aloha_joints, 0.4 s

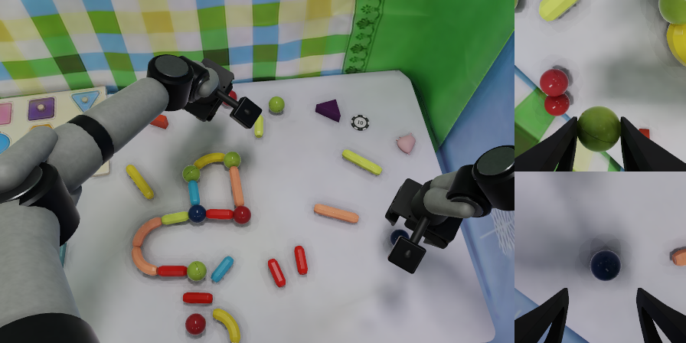R joints -86 64 -113 -105 -23 -12 -41, 290 -255 79, 0 1 -100, 62 78 0, 56. L joints -60 19 -68 -64 -29 2 -57, 581 75 88, 27 -4 -96, -75 62 -23, 34. Camera 43 40 830, 46 -5 -89, -11 -99 0
[-1.050, 0.331, -1.188, -1.122, -0.513, 0.031, -0.991, 0.38, -1.499, 1.120, -1.978, -1.832, -0.396, -0.201, -0.716, 0.62]

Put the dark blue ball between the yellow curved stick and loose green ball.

[-1.086, 0.448, -1.300, -1.360, -0.423, 0.155, -1.001, 0.31, -1.396, 1.044, -1.966, -1.764, -0.423, -0.142, -0.667, 0.65]
